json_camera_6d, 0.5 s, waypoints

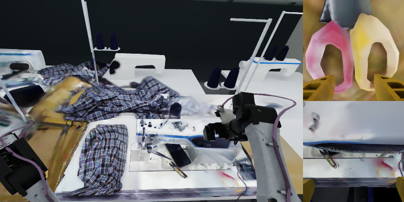R 285 148 635, -8 44 90, 100 1 9, 94. L -571 356 724, -2 81 58, 74 -38 55, 45. Camera 787, 4 -80 -60
{"right": {"position": [0.285, 0.148, 0.635], "rotation": [-0.025, -0.899, 0.437, 0.996, 0.014, 0.086], "gripper": 0.094}, "left": {"position": [-0.571, 0.356, 0.724], "rotation": [-0.669, -0.443, 0.597, 0.743, -0.381, 0.550], "gripper": 0.045}}

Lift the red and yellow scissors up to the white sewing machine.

{"right": {"position": [0.285, 0.148, 0.635], "rotation": [-0.025, -0.899, 0.437, 0.996, 0.014, 0.086], "gripper": 0.094}, "left": {"position": [-0.571, 0.356, 0.725], "rotation": [-0.663, -0.460, 0.591, 0.748, -0.374, 0.548], "gripper": 0.044}}
